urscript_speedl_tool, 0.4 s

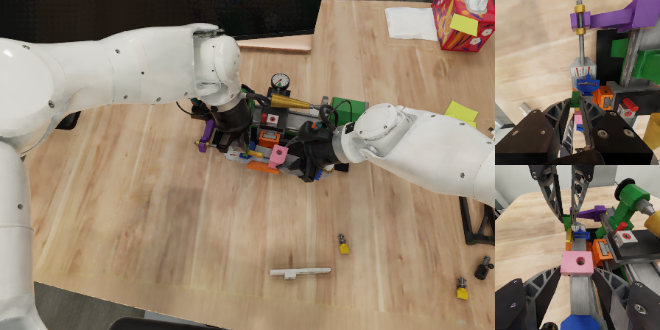R 91 702 390, -67 71 20, 30 1 95, 47. L -2 663 399, 25 96 -9, 31 1 95, 14. Camera 802, 0 88 47, 100 0 0

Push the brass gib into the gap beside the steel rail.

speedl(in_tool([0.000, 0.001, 0.000, 0.00, 0.00, 0.00]), a=5) # right
rq_move(139) # right
speedl(in_tool([-0.010, -0.001, 0.025, 0.00, -0.01, 0.00]), a=5) # left
rq_move(255) # left
